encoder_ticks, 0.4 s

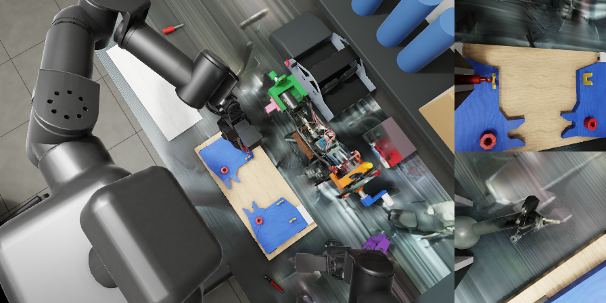R joints -107 -40 162 -106 2 8 26, 347 -304 21, 4 -4 -100, 57 82 -1, 55. L joints -55 60 -87 -125 27 46 -30, 309 122 74, 1 -43 -90, -100 -1 -1, 11. Camera 157 -29 1026, 10 16 -98, 84 -55 0
832,1590,3886,838,2074,2137,2345,55,1424,2735,1059,624,2359,2574,1709,11

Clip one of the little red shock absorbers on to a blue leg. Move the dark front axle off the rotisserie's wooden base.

749,1566,3898,795,2049,2107,2395,54,1431,2731,1057,631,2359,2577,1714,0
